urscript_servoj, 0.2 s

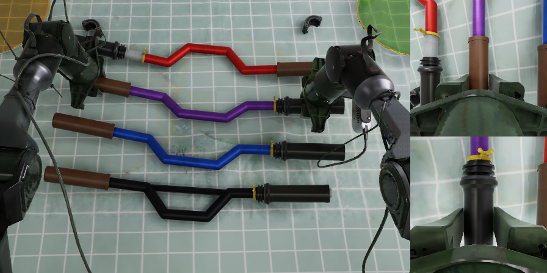R joints 10 124 -93 6 53 100, 459 -209 35, 19 9 -98, 98 -8 18, 32. L joints -6 133 -112 -9 61 -82, 513 224 37, 22 -13 -97, -96 17 -24, 31. Camera 0 8 858, 43 -1 -90, -1 -100 1
servoj([0.1663, 2.1583, -1.6243, 0.1003, 0.9273, 1.7490]) # right
rq_move(172) # right
servoj([-0.1087, 2.3158, -1.9486, -0.1547, 1.0595, -1.4258]) # left
rq_move(176) # left

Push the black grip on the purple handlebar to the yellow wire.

servoj([0.1608, 2.1536, -1.6175, 0.0972, 0.9087, 1.7449]) # right
rq_move(103) # right
servoj([-0.1016, 2.3128, -1.9475, -0.1722, 1.0525, -1.4193]) # left
rq_move(101) # left
